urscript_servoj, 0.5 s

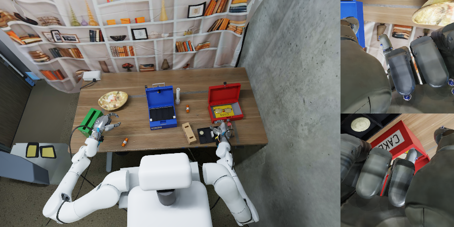R joints -101 -27 12 -131 -10 -29 -13, 417 -359 82, 55 40 -73, -51 86 9, 35, tips -57 -137 236, -55 -181 235, -27 -142 136, -6 -143 132, 16 -145 129. L joints 109 63 -26 -114 -2 -11 11, 457 307 185, 32 -65 -69, 93 35 11, 35, tips -50 146 227, -49 192 228, -21 153 127, 0 156 123, 20 157 118. Camera -143 -14 1345, 47 -3 -88, -8 -100 -1
servoj([-1.7701, -0.4719, 0.2166, -2.2825, -0.1678, -0.5005, -0.2243]) # right
rq_move(161) # right
set_thumb([-0.057, -0.137, 0.236]) # right
set_index([-0.055, -0.181, 0.235]) # right
set_middle([-0.027, -0.142, 0.136]) # right
set_ring([-0.006, -0.143, 0.132]) # right
set_little([0.016, -0.145, 0.129]) # right
servoj([1.9026, 1.1075, -0.4486, -1.9820, -0.0323, -0.1869, 0.1842]) # left
rq_move(160) # left
set_thumb([-0.050, 0.146, 0.227]) # left
set_index([-0.049, 0.192, 0.228]) # left
set_middle([-0.021, 0.153, 0.127]) # left
set_ring([0.000, 0.156, 0.123]) # left
set_little([0.020, 0.157, 0.118]) # left

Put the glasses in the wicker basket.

servoj([-1.6859, -0.7119, 0.3314, -1.9457, -0.0871, -0.0293, 0.0158]) # right
rq_move(152) # right
set_middle([-0.027, -0.142, 0.137]) # right
rq_move(154) # left
set_thumb([-0.050, 0.147, 0.227]) # left
set_index([-0.049, 0.191, 0.228]) # left
